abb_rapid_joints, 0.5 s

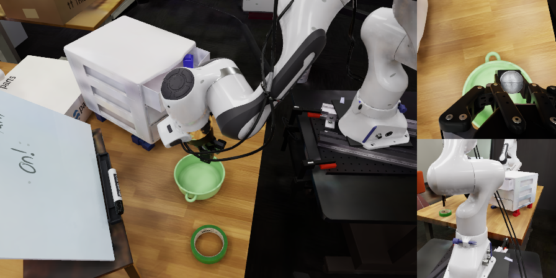R joints 37 28 -17 -112 -6 125 -42, 527 151 123, -16 -31 -94, -91 42 1, 32. Camera 516 707 789, 1 -67 -74, -100 -1 0
MoveAbsJ [37.1,28.1,-17.0,-112.2,-6.0,124.6,-42.2], vmax, fine, tool0;
g_MoveTo 32.3;

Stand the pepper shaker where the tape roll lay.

MoveAbsJ [37.0,28.5,-17.0,-111.5,-6.0,124.7,-42.3], vmax, fine, tool0;
g_MoveTo 0.0;
